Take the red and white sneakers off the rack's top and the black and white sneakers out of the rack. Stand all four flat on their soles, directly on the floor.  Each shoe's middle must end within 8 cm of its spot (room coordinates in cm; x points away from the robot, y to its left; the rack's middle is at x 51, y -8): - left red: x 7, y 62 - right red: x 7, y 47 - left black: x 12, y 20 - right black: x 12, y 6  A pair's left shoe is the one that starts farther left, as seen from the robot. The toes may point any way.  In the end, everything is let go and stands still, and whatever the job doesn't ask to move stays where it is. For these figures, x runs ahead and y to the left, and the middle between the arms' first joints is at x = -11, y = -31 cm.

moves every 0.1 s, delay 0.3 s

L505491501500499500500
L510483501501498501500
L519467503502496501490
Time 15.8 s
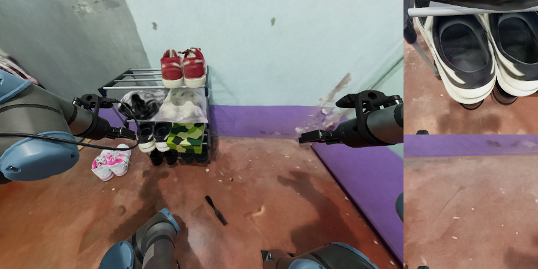C546 R598586314503586550600501492087 L415588327503588547600501492087

L523459503503495502490
L531444505503494502481
L534440505503494503491
L537434506503493503482
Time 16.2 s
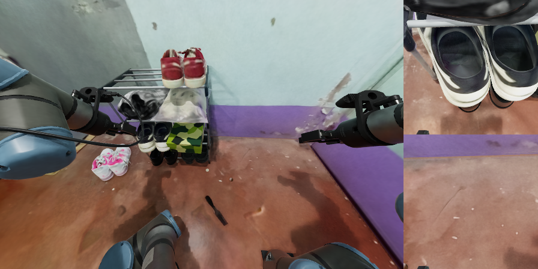C546 R598586314503586550600501492087 L419581328501587549600502495082

L537435506504493503491
L538435510504492502483
L539437514504493502492
L539439522503493502486
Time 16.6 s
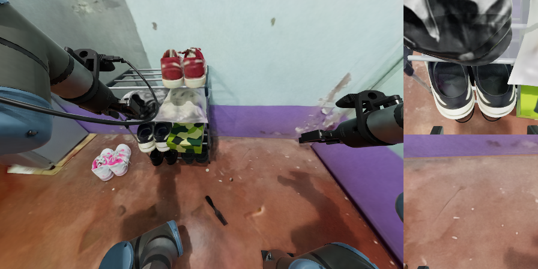C546 R598586314503586550600501492087 L432559330494585552600505503063

L539442526503493503494
L538448534503494502491
L536454538503495502500
L531464541502496501500
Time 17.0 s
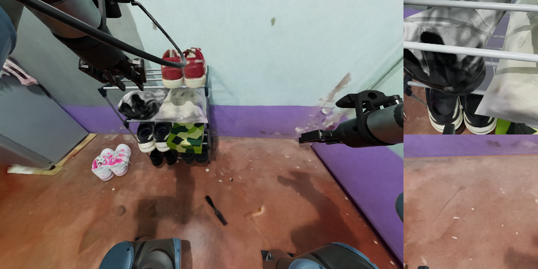C546 R598586314503586550600501492087 L446536336486582555599508513047

L528470540502496501500
L521480533501497501500
L516485526
L508493513
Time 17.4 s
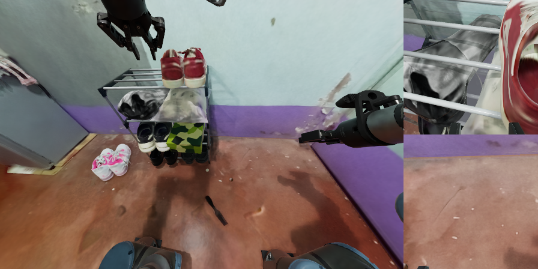C546 R598586314503586550600501492087 L458519350481580557598509520041

L503497506
hold
hold
hold
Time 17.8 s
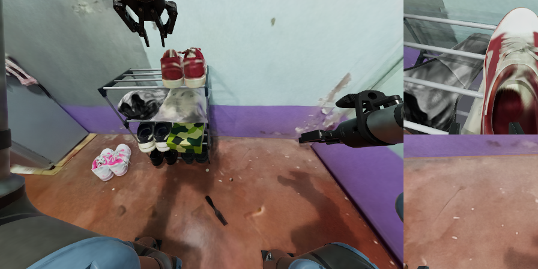C546 R598586314503586550600501492087 L463515358479580557597510522041

hold
L500509506497501500500
L499518513493503499500
L498530521489505498500
L497534525488506498500
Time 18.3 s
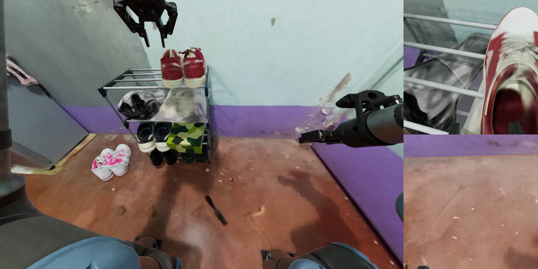C546 R598586314503586550600501492087 L463515358479580557597510521041

L497534522491504499500
L497530518495502499500
L497526514
L496523512
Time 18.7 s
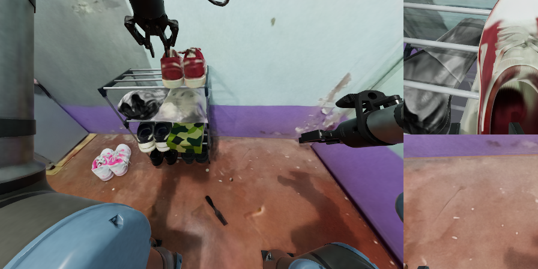C546 R598586314503586550600501492087 L462525365484586547598511515041

L497514507500500500460
L498506503500500500460
L500500500500500500461
L500500500500500500478
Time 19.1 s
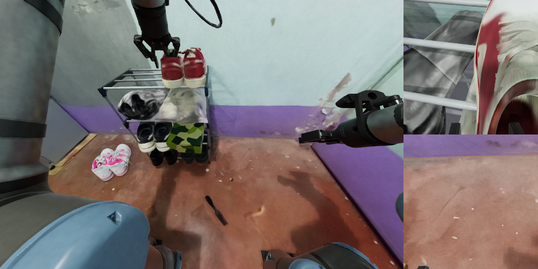C546 R598586314503586550600501492087 L461534370485588545599510513040

L500500500500500500490
L500500500500500500490
L497492497500500500490
L494483493
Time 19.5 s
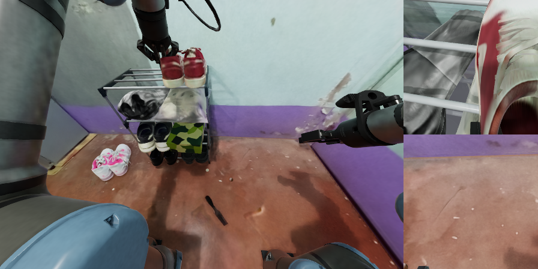C546 R598586314503586550600501492087 L461535371485588545599510513010

L492476491
L492476492
L495485495
L498494499
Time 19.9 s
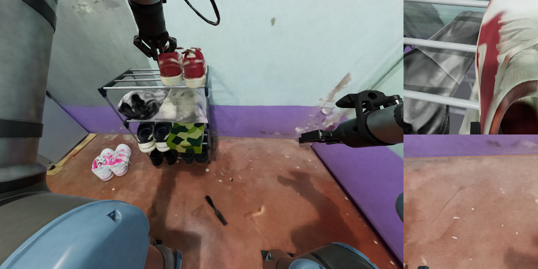C546 R598586314503586550600501492087 L459531369485588545599510513010

hold
hold
hold
L491499495
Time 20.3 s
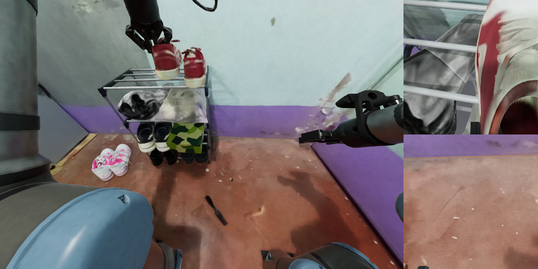C546 R598586314503586550600501492087 L458526367485588545599510513010

L481499490500501500490
L463498479500502501490
L454497474500503501490
L440497466500504501490
L435496463501504500490
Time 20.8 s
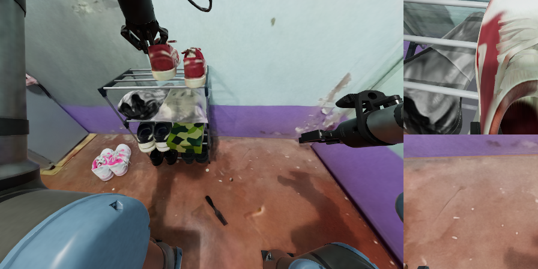C546 R598586314503586550600501492087 L453526365485588545599510513010

L430496459501504500490
L430496460500504501490
L430497460500504501490
L430498460500504501490
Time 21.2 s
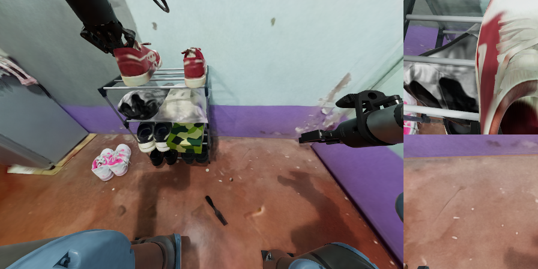C546 R598586314503586550600501492087 L432525353486588546599511508010

L432497460500504500490
L434497462500504500490
L434498462500504500490
L434498462500504501490
